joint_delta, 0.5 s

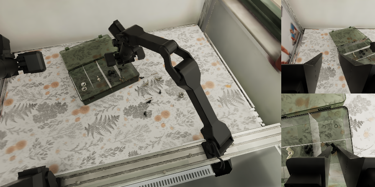R joints 28 139 121 -51 0 20, 491 -41 50, 32 18 -93, 17 -98 -12, 10. L joints -1 71 74 -46 0 0, 352 300 282, 74 -1 -67, -2 -100 -1, 35. Camera -119 7 716, 52 -12 -84, -23 -97 0

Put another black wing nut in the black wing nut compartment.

R500503473529500500513 L500500500500500500499
